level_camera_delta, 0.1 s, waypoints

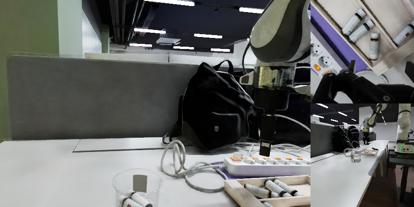R 298 174 469, 0 100 0, -53 0 -85, 88. Camera 311, 0 13 99, 100 -4 0

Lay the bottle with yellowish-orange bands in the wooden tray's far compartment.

R499499498499500501500
